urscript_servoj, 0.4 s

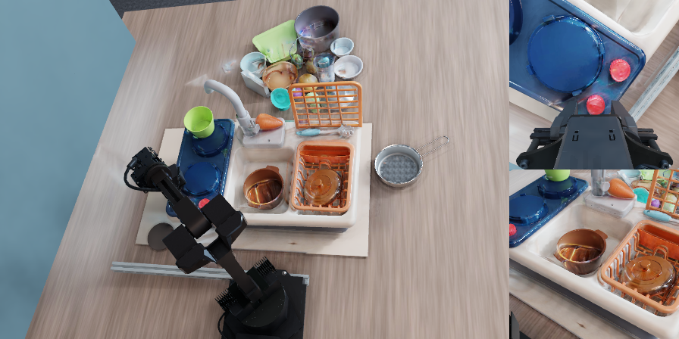R joints 45 -3 26 -2 67 107, 189 183 152, 2 1 -100, -87 -49 -2, 38. Camera -206 -242 976, 47 27 -84, 12 -96 -25
servoj([0.7924, -0.0566, 0.4614, -0.0394, 1.1684, 1.8632])
rq_move(81)

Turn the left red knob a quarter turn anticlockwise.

servoj([0.7969, -0.0310, 0.4886, -0.0333, 1.1243, 1.8634])
rq_move(79)
